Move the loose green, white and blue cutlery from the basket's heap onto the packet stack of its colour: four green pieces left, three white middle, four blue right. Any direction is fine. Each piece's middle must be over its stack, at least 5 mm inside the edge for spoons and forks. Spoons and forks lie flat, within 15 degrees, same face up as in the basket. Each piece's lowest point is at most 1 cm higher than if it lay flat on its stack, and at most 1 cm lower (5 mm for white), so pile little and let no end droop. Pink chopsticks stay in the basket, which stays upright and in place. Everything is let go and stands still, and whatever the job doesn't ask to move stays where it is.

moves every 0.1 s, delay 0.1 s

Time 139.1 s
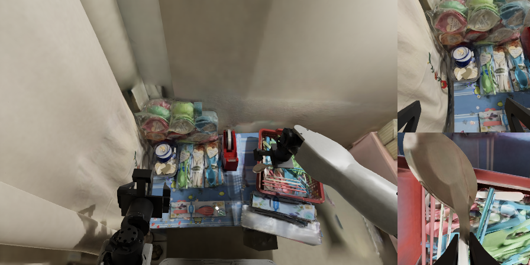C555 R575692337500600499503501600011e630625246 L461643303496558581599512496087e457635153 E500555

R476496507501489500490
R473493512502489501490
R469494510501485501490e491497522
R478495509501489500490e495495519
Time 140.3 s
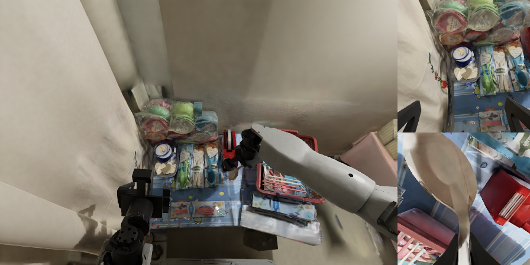C555 R543693340501600498450502587011e617625264 L461643303496558581599512496087e457635153 E500555

R477495510502489500490
R471495508502488501490
R468496509501485501490
R476496508501489501490e488494518
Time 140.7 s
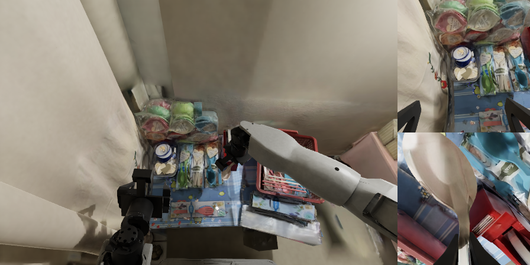C555 R534693343501600498435502576011e611624269 L461643303496558581599512496087e457635153 E500555

R472493510502489501490e486492520
R468493512502485501490
R477494511502489500490
R471494510502489501490
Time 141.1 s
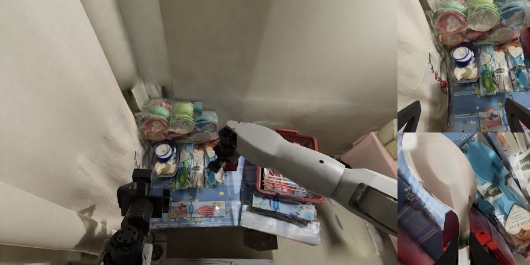C555 R524693344501600498422502563011e605623276 L461643303496558581599512496087e457635153 E500555

R467497508501484501490
R476498507501488501490
R471498509501489501490
R468503509501486501490e475494516
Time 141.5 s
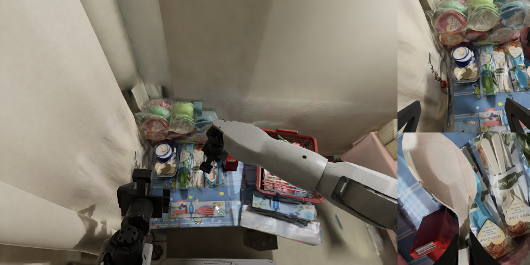C555 R513693346501600498412501548011e597622280 L461643303496558581599512496087e457635153 E500555

R477504510502489500490e481494514
R476508508502491501490
R477517509501490501490
R480524508501490500490
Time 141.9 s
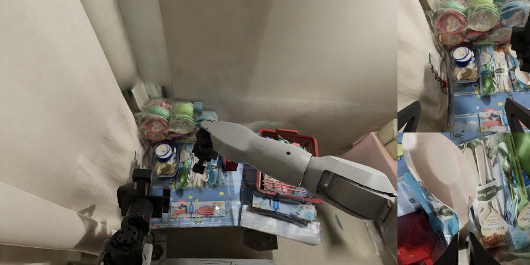C555 R504697348500600499406500533011e589621284 L461643303496558581599512496087e457635153 E500555

R483527505501493500490
R488527504501497501490
R494525504500499500490
R497517502
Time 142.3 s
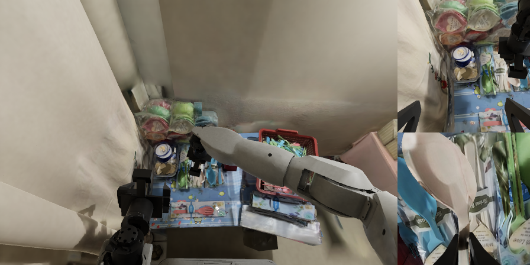C555 R498708350500600500403500524011e580622285 L461643303496558581599512496087e457635153 E500555

R499514502
R499513502
R499512503
R498510502
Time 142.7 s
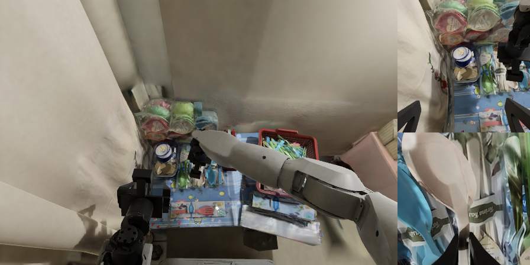C555 R499714350501600500403501525011e577623284 L461643303496558581599512496087e457635153 E500555

R497508502
R498505502
R499505502
R499506502
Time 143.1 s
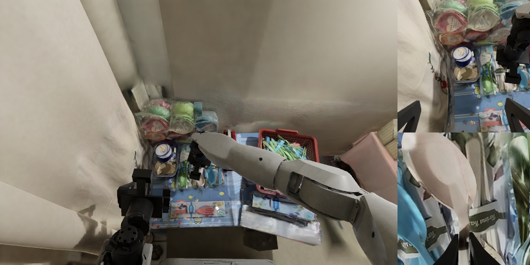C555 R498717350501600500403501524011e575624284 L461643303496558581599512496087e457635153 E500555

R500507503
R500505502
R499502502501500501514
R499500502501500501507
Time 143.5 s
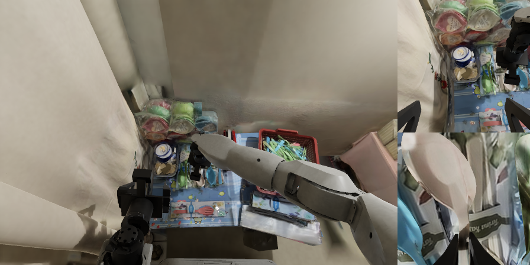C555 R498720350501600500403501524011e573624284 L461643303496558581599512496087e457635153 E500555

R499500502501500501505
R501500502
R500499503
R500499502
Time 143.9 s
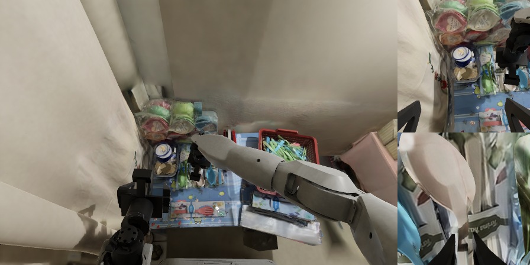C555 R498720350500600500403500524017e573624284 L461643303496558581599512496087e457635153 E500555

hold
hold
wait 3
R501494501
R500485500499500500500
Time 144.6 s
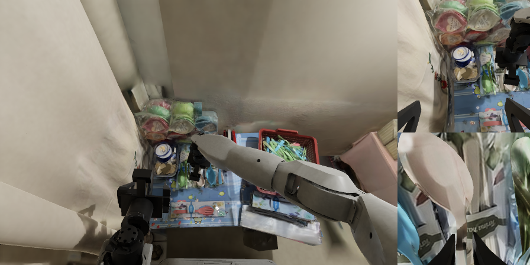C555 R497719350500600500403500524017e574624284 L461643303496558581599512496087e457635153 E500555

R501472501
R501465501
R508454504501503500500
R514448504501506500500
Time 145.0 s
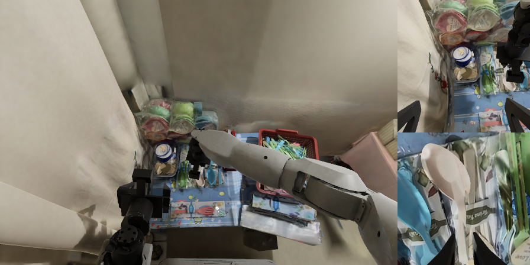C555 R497708348500600499403500524017e579623284 L461643303496558581599512496087e457635153 E500555

R529457502500513500500
R541469501500518500500
R547486498500519499500
R547499495499518499500
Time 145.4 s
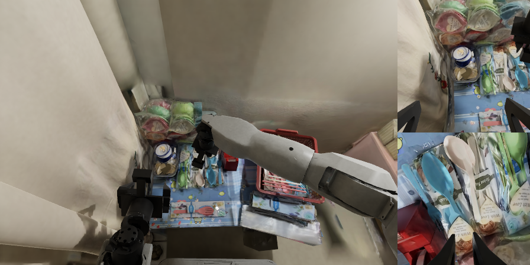C555 R507689351498600501409498541017e592620285 L461643303496558581599512496087e457635153 E500555

R531506492498512499500
R529506492499512499511
R531502495500515500511
R525501497499512500507
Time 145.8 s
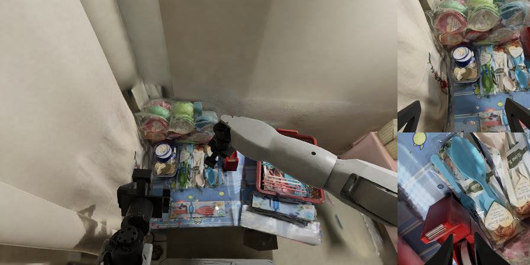C555 R521690349500600501419499559024e603620280 L461643303496558581599512496087e457635153 E500555

R532504498499512499500
R536504497499515499500
R529505495499513500500
R532505495499513500500e523497490
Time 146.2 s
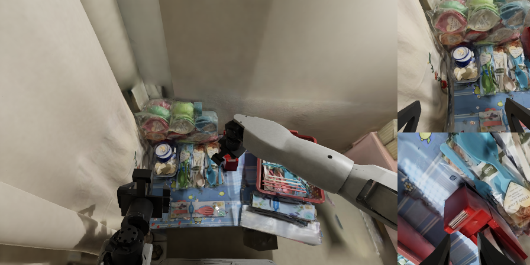C555 R532690349500600501431499573027e611620275 L461643303496558581599512496087e457635153 E500555

R534503496499515500500e524496489
R527501498500512500500
R530503498500513499500
R533504496500515500500
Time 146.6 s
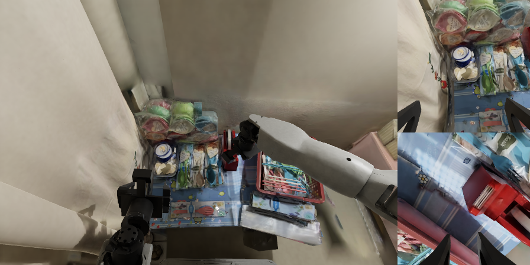C555 R544690348500600500446500584027e619619271 L461643303496558581599512496087e457635153 E500555

R527504495499512500500
R531505495499513500500
R534503496499515500500
R527503496499512500500
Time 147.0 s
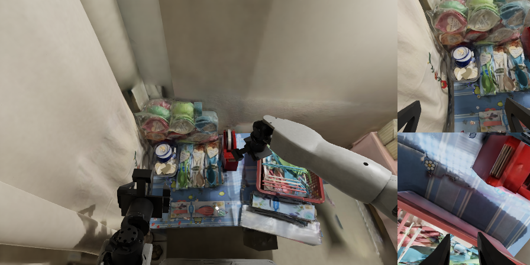C555 R555690347500600500463500593027e625618266 L461643303496558581599512496087e457635153 E500555

R530505495499513499500
R533504496500516500500
R526503496500512500500
R531504494499512499500
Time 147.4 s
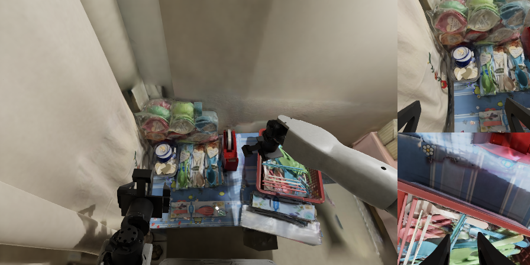C555 R566690346500600501481499598027e630617261 L461643303496558581599512496087e457635153 E500555

R533504495499515500500
R526504496499512500500
R530507495499512499500
R533507496499515500500
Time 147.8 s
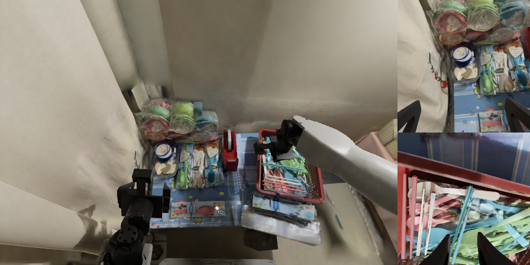C555 R578690345500600501498499600027e636616256 L461643303496558581599512496087e457635153 E500555

R527507495499513500500
R523517494499510500500
R519523497499508500500
R516526495499507500500
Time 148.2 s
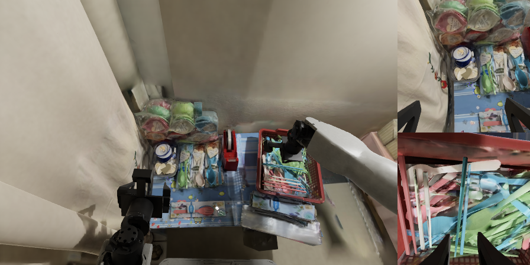C555 R587692345500600501514499599027e639616251 L461643303496558581599512496087e457635153 E500555

R507517495499504500500
R500515496
R497515499
R497515500e490512497
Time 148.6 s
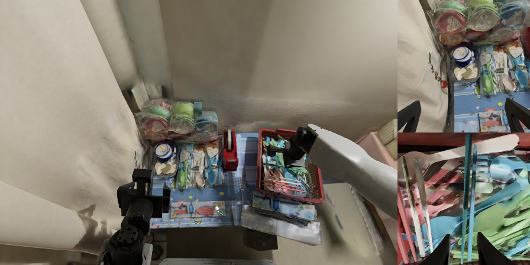C555 R591699343501600500519500598027e638618249 L461643303496558581599512496087e457635153 E500555

R497513499e491512497
R497510498
R498512495
R498511497
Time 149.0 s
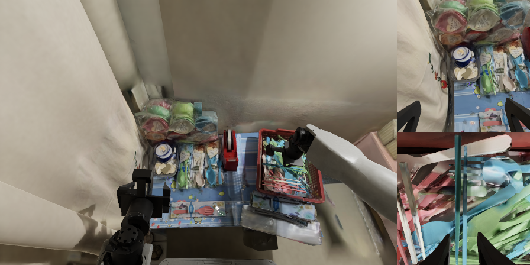C555 R591701344500600501520499598027e636620249 L461643303496558581599512496087e457635153 E500555

R498510499
R497509499
R497509498
R498507498
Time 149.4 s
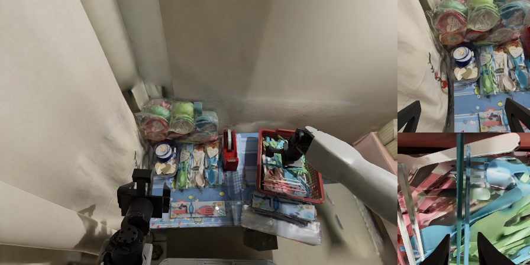C555 R591704344500600501520499598027e635621249 L461643303496558581599512496087e457635153 E500555

R498506498
R498504499
R498504499
R498504499
R498503499
R498503499
R499502499
R500502500
hold
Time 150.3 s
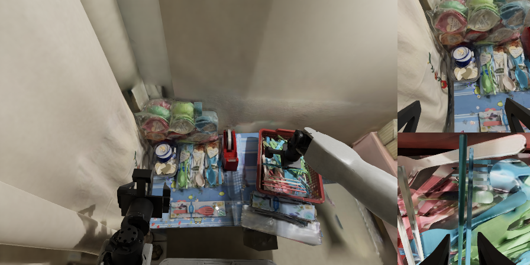C555 R591705344500600500519500598027e634621249 L461643303496558581599512496087e457635153 E500555

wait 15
R500504501
R500506502
R500507502
R500507501
R500507500
